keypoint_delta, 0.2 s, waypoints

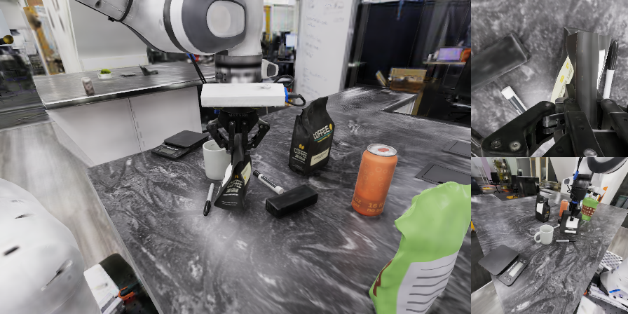R -3 252 484, -4 100 0, -100 -4 3, 18. Camera 386, -2 46 89, 100 3 0

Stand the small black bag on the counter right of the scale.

R516515500490499499525502498
